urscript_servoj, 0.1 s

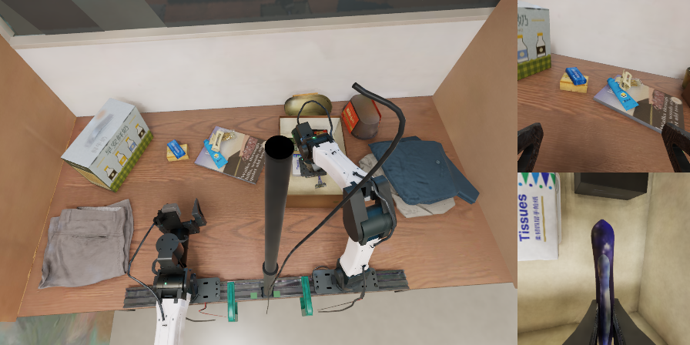R joints 17 104 78 -56 20 14, 360 -208 120, 20 -31 -93, -3 -95 31, 12. L joints -3 2 0 -7 -3 -12, 239 250 173, 99 1 -16, 4 -98 19, 94. Camera -104 18 1007, 47 -2 -88, -6 -100 -2
servoj([0.2908, 1.8232, 1.3538, -0.9839, 0.3442, 0.2521]) # right
rq_move(222) # right
servoj([-0.0522, 0.0321, 0.0039, -0.1304, -0.0480, -0.2047]) # left
rq_move(0) # left

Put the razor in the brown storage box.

servoj([0.2483, 1.8042, 1.2051, -0.8499, 0.3973, 0.2256]) # right
rq_move(234) # right
